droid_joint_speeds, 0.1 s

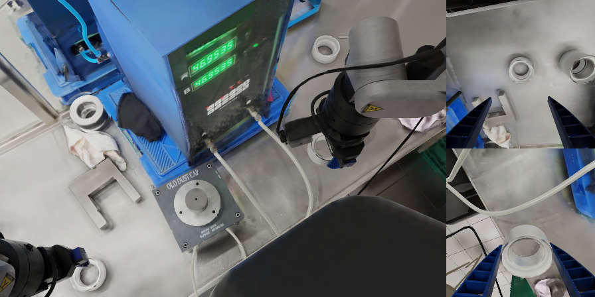R joints -28 -89 21 -136 92 -89 75, 239 -300 163, -2 1 -100, 94 -35 -2, 70. L joints -91 89 -90 -123 -84 -69 43, 305 266 161, 0 0 -100, 11 99 0, 85. Camera 140 17 860, 29 -18 -94, -54 -84 0

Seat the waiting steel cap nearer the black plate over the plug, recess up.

[-1.98, -0.10, 1.34, 0.02, -0.72, -0.03, 0.47, 0.46, 0.00, 0.00, 0.00, 0.00, 0.00, 0.00, 0.00, 0.16]
